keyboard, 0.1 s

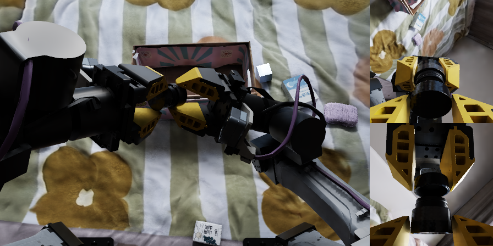R -2 441 223, -93 -38 3, 33 -75 57, 35. L -35 411 203, 68 58 44, 22 -74 63, 34. Camera 865, 1 93 38, 100 -1 0

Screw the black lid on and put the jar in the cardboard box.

R> x35 L> d1 f3 w1 x10
